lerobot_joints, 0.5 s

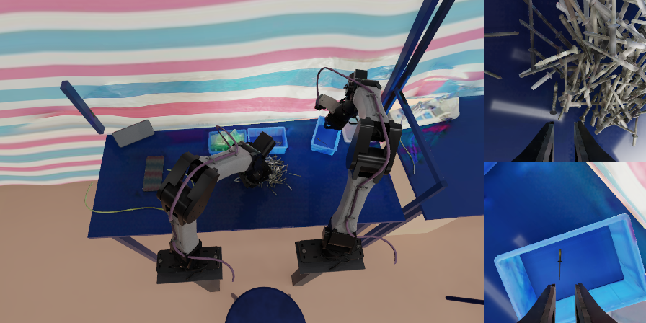R joints -15 118 99 -62 -17 -61, 430 -292 109, 21 24 -95, 75 -67 0, 13. L joints -42 103 62 -37 5 -67, 254 -21 41, 9 -21 -97, 39 -89 23, 14. Camera -172 44 973, 48 -1 -88, -6 -100 -2
{"right_j1.pos": -14.9, "right_j2.pos": 118.2, "right_j3.pos": 98.7, "right_j4.pos": -61.7, "right_j5.pos": -16.5, "right_j6.pos": -61.5, "right_grip.pos": 15, "left_j1.pos": -42.4, "left_j2.pos": 103.3, "left_j3.pos": 62.5, "left_j4.pos": -37.1, "left_j5.pos": 5.2, "left_j6.pos": -66.7, "left_grip.pos": 15}

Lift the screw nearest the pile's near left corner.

{"right_j1.pos": -15.1, "right_j2.pos": 117.7, "right_j3.pos": 99.0, "right_j4.pos": -60.3, "right_j5.pos": -15.9, "right_j6.pos": -61.3, "right_grip.pos": 15, "left_j1.pos": -43.1, "left_j2.pos": 106.0, "left_j3.pos": 62.0, "left_j4.pos": -36.7, "left_j5.pos": 5.0, "left_j6.pos": -67.5, "left_grip.pos": 15}
